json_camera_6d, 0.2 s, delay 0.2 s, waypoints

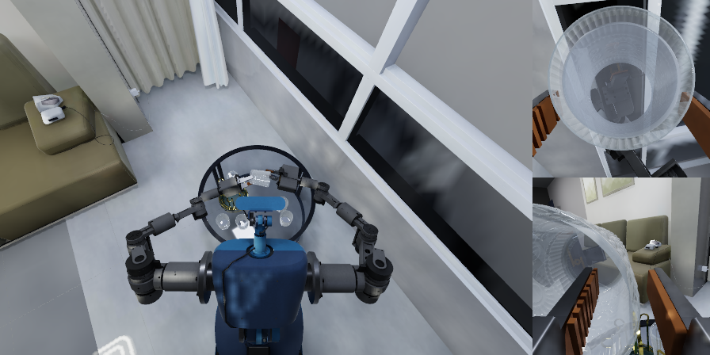R 7 -20 1225, -97 -22 -2, 17 -81 57, 27. L -74 13 1213, 94 -34 4, -8 -33 -94, 68. Camera 1500, 2 -47 -88
{"right": {"position": [0.007, -0.020, 1.225], "rotation": [0.146, -0.547, -0.824, 0.171, -0.807, 0.566], "gripper": 0.027}, "left": {"position": [-0.074, 0.013, 1.213], "rotation": [-0.330, -0.882, 0.336, -0.075, -0.330, -0.941], "gripper": 0.068}}

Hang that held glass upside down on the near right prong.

{"right": {"position": [0.011, -0.018, 1.224], "rotation": [0.138, -0.540, -0.830, 0.176, -0.812, 0.557], "gripper": 0.027}, "left": {"position": [-0.074, 0.013, 1.213], "rotation": [-0.323, -0.883, 0.341, -0.083, -0.333, -0.939], "gripper": 0.051}}
